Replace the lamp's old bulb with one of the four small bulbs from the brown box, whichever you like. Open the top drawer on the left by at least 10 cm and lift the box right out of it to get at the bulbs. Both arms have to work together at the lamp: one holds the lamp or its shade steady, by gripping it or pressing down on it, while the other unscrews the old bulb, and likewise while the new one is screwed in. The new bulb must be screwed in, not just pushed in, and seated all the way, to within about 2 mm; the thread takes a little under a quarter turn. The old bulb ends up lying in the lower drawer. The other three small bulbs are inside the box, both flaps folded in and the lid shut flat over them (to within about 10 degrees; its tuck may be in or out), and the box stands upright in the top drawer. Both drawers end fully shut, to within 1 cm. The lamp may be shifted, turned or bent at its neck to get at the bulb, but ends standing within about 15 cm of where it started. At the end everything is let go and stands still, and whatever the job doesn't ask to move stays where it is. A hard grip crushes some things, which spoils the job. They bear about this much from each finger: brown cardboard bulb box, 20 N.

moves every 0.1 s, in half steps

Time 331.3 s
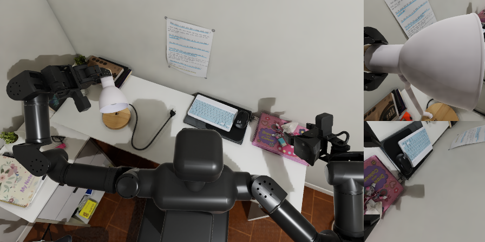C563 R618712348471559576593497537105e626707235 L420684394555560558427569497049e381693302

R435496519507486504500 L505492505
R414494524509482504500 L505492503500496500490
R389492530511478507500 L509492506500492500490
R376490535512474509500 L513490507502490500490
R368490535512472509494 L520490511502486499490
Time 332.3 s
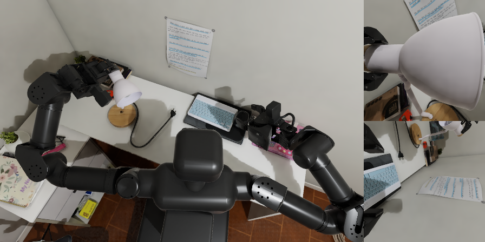C563 R561706365439536570575497566090e639703259 L426684401537561570430568477049e380694299

R362496525510480511489 L529488516502482499490
R362496525509482513492 L529488516502480499490
R362498523511482515489 L529488516504480501490
R363500521510482517493 L529488516504480501490
R363502519511482521489 L527488517504480499490
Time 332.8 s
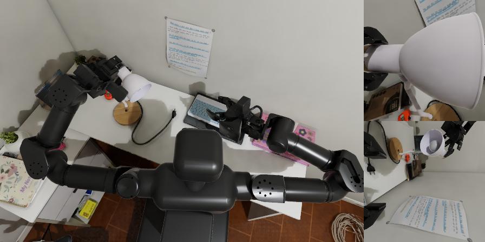C563 R531702372427520566567497575077e642696287 L431684405524562575435568465049e381693301

R363502521513484524492 L529488516504480499490
R364504524514486528487 L527490515504480499490
R363504521515486531491 L527492515504480501490
R366506524515486531491 L521492514502486500490
R368502527517486531495 L518492511502490499490
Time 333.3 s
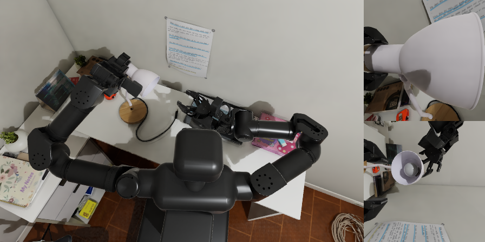C563 R495698379419486556557498582060e625702329 L437685410510562578442568454049e383690307

R386500529514490528500 L509492506502494499490
R403498532509494523500 L507494504504496499490
R434494527505496514500 L505498503
R455494522502498507500 L507502504502496500490
R481494512 L507500504
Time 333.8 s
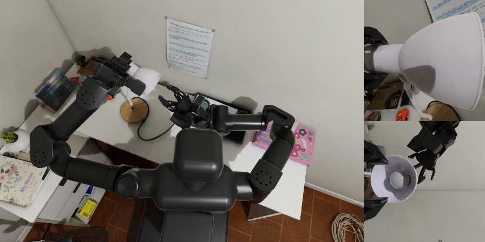C563 R477697385419471551553501584059e606712345 L438685411506561579445568452049e383689309

R493496502 L506500501
hold
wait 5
R486496507
R472494514502500499500
R455488522
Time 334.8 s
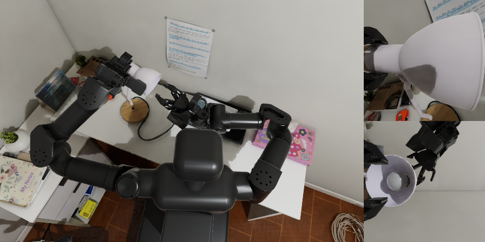C563 R473696387419471551553500585059e602712347 L438685411506561579445568452049e383689309

R447484530
R445478532
R448478534
R455480530
R463484526
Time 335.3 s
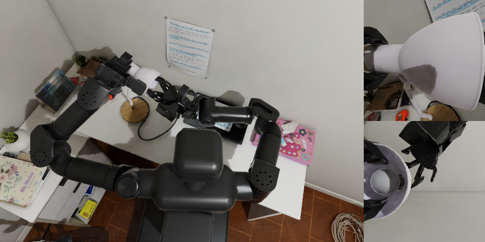C563 R461692394419471551553500585059e590711353 L438685411506560579445568452049e383689309

R470488519
R475490516
R485494509
R495498503
hold
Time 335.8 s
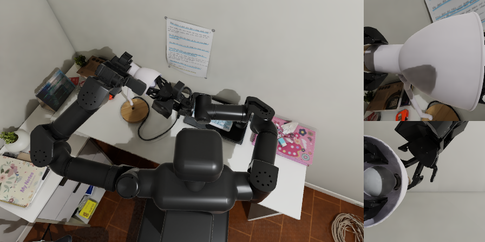C563 R457690397419471551553500585059e586710354 L439685411506560579445568452049e383689309

hold
R500500500500502500484
R500500500500502500484
R498500500500500500489
R498500500500500500490
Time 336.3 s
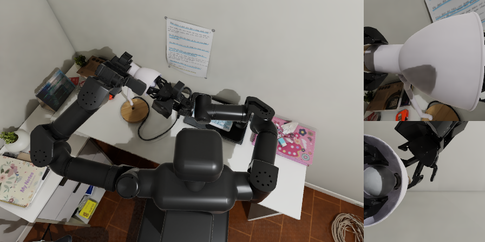C563 R457690397420471552554500584054e586710354 L439685411506560579445568452049e383689309

R498500500500500500490
R498500500500500500490
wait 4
R498500500515506491490
R498500500529510483490
R498498500547516470490
R500498500559522461490
R500498498565524456490
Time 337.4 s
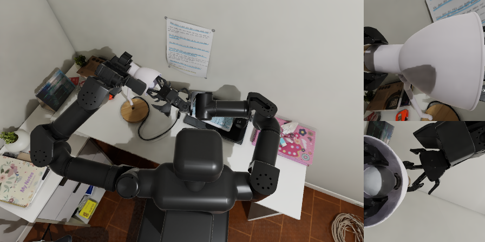C563 R457690397420470552560458569054e586701355 L438685411506560580445569452049e383689309

R502498499566524457490
R505498497568524457490
R500498498568524457490
R496496499559520461490
R492496500552518466490
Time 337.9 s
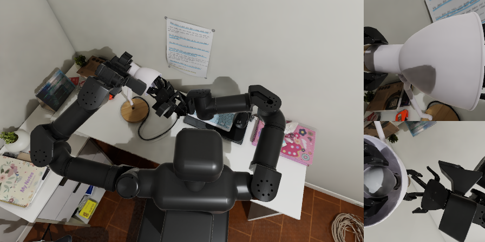C563 R457690397419471551544413520054e584684354 L438685411506560580445569452049e383689309

R497498497544514474490
R501500494538512481490
R506500493526506488490 L505500497
R506500493515504491490
R508500494512504495490e506500500
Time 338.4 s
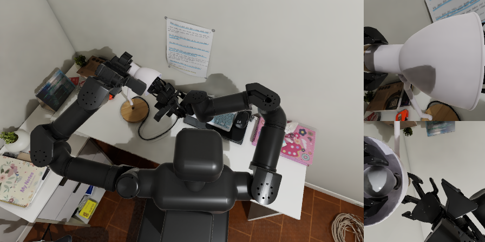C563 R457691396419470551532405495054e582677352 L439685411506560580445568452049e383689309

R508500492512504495490e506504500
R503500495507502498490
R501498496
hold
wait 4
R513502491
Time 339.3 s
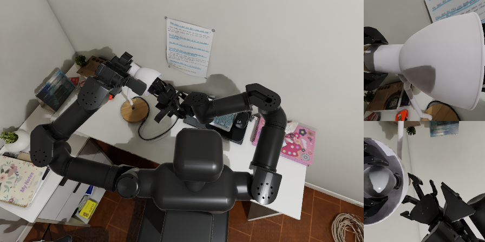C563 R458691396419470551530405490054e583678352 L439685411506560579445568452049e383689309

R525508482
R545516470
R559520463
R571528462 L500500502500500500532
R576530459 L500500502500500500532
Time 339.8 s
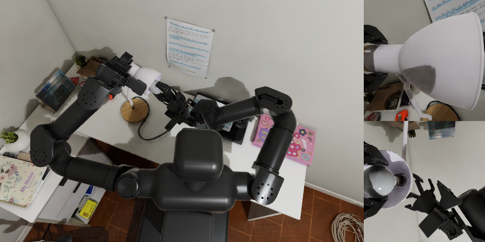C563 R471695387419469550531405490054e593678349 L439685411506561579444568453063e383689309

R577532457 L498500501500500500526
R574532459e569514470 L498500501500498498509
R557524469e556516475 L487488495
R544520480 L479476486
R523514491 L469466482504500499500
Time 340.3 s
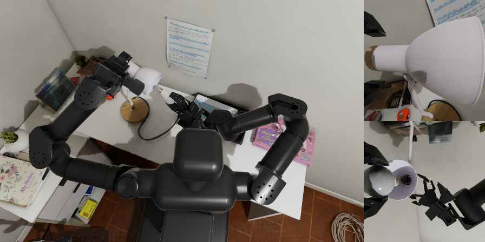C563 R484700378419469550530405490054e606680343 L436682409507560580445569453080e383690308

R510508500 L466462481507498498500
R503502505 L471474484508496494500
R503502505 L482486491510496492500
R503502505 L483498494517496490500
R503502505 L479502493522494487500
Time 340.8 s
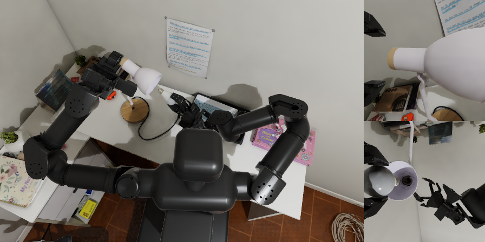C563 R485701378419469550530405490054e606680343 L430677406508550586452578460080e381693299

R503500503 L470508488532488479500
L467512485540486473500
L464520481545486470500
L461520482547486470500
L456528479544484472492
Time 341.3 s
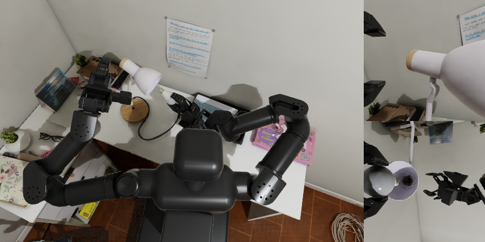C563 R485701378419469550530405490054e607680343 L420677403504509599478597492079e379704279

L450532477544484474492
L442548469540484479487
L433562465535482484491
L429584453525480490487
L429598445518478494491
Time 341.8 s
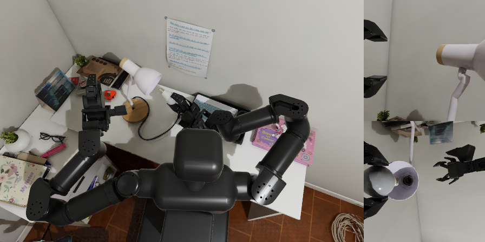C563 R485701378419469550530405490054e607680343 L403688393487475596490597524062e383712261

L435608438509478496489
L444610436502480499493
L453612433498480500491
L458614430496480499494
L464614429492482498492
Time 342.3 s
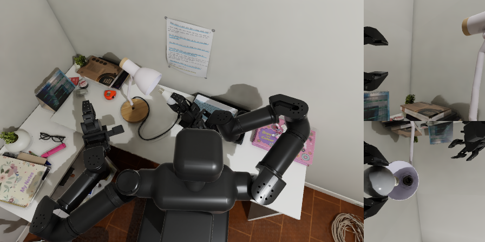C563 R485701378419469550530405490054e607680343 L390713376470471591486596526049e390713246

L465614427490480498495
L467614426490480498494
L469616426490480498500
L471616425488480497494
L474616423489480495495
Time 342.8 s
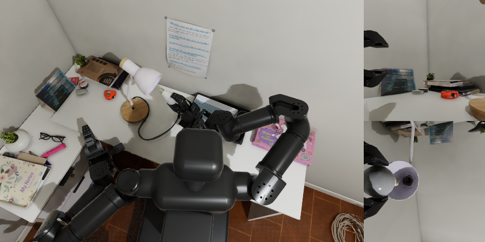C563 R485701378419469550530405490054e607680343 L382740358455478586484597517040e396715238

L476612422491480494494e534532469
L478612422489480493500
L480612423489480493494
L482612423491480494500
L481614421492480492495
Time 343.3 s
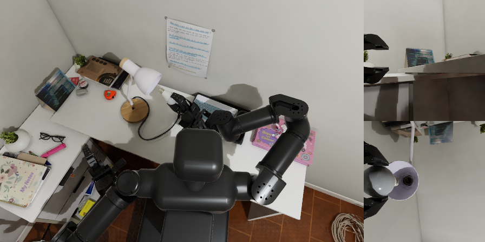C563 R485701378419469550530405490054e607680343 L377764341441485579486599508033e404722232

L483612421492480492500
L483610421492480492500
L484610422492480490500
L485610420492480490500
L485610420494480490500
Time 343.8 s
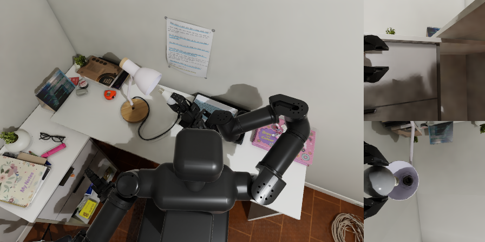C563 R485701378419469550530405490054e607680343 L372794319426496567495600500030e416733228

L484610422495478488500
L482608423495478488500
L484594434496482491500
L482584440496484493500
L484564457498488493500
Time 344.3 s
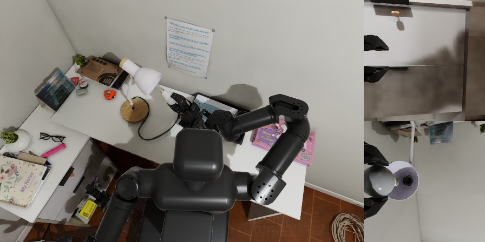C563 R485701378419469550530405490054e607680343 L368817302416505554504600497030e424742229

L485548468497492495500
L484534480499494496500
L482528483499494498500
L487514493
L495506497
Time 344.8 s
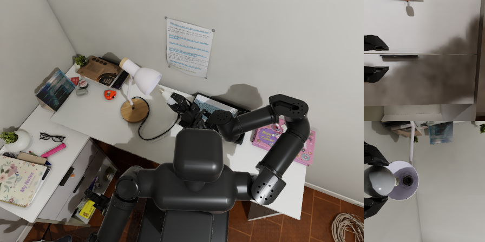C563 R485701378419469550530405490054e607680343 L365824299414508550506600496030e425745231

hold
hold
L487502503
L476502506
L458498512500500500495
L447498516500500500495
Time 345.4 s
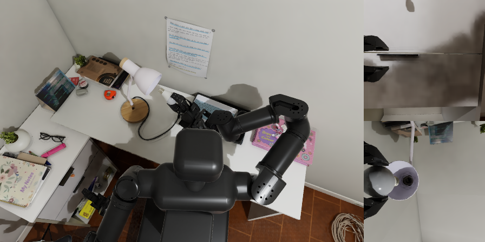C563 R485701378419469550530405490054e607680343 L359825300414508550507600496027e423746233

L449498516
L455498514
L469500509
L476500506
L489502503
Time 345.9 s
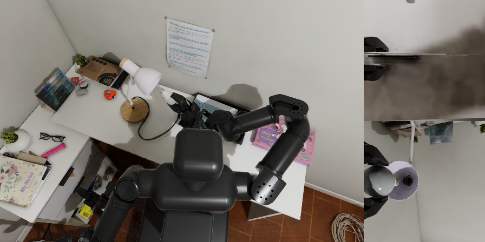C563 R485701378419469550530405490054e607680343 L350824303414508550507600496025e419746236

L496500501
hold
hold
L500500500500500500475
L500500500500500500475
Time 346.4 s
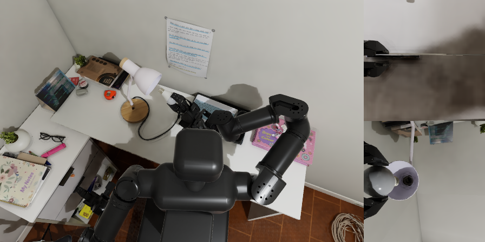C563 R485701378419469550530405490054e607680343 L350824303414507550506600496010e419746236

L500500500500500500485
L502508499
L502508499
L500506500
L500506500
L502508499
L502508499
L500506498
L500506500
L502508500
L502508499
L500506498
L514506493
L528506488
L555506479
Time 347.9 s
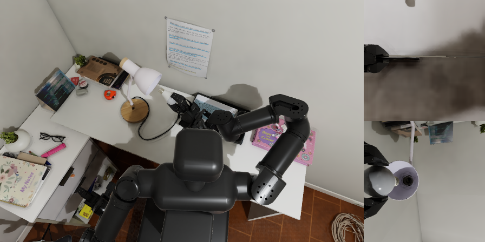C563 R485701378419469550530405490054e607680343 L353823302413507550506600497004e421746234

L576506469
L589506465
L594504462
L596504462
L598504461
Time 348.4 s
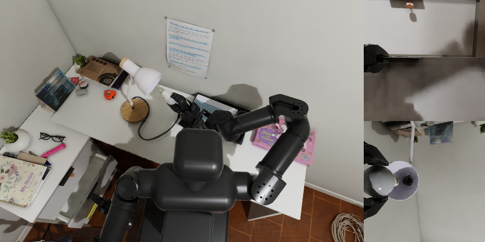C563 R485701378419469550530405490054e607680343 L373823294413507550506600497004e430744228

L596504462
L596502462e527488482
L589502465e520488484
L587502466
L566502475
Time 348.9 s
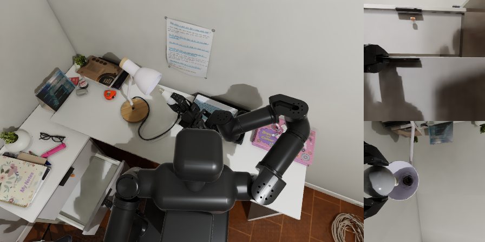C563 R485701378419469550530405490054e607680343 L394823285413507549506600497004e437742224

L548502481
L523500491499500498525
L512500495499500498525
L504500499500500500520
L502500500500500500506
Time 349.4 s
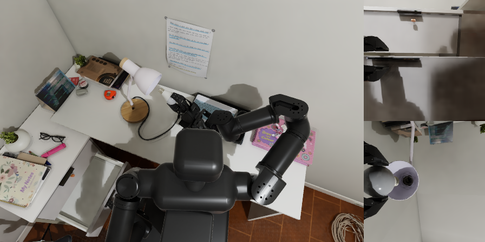C563 R485701378419469550530405490054e607680343 L399823284413508549507600496027e440741223

hold
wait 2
L515500491
L527498484
L529496483499502498500
L524494487499504496500
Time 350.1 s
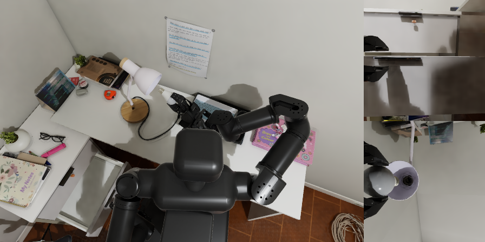C563 R485701378419469550530405490054e607680343 L403823281414510550508600495028e441740221

L516494496500504494500
L510494500500504492500
L507488506496506484500
L508482508494510476500e448450487
L511468513491516463500e419416486
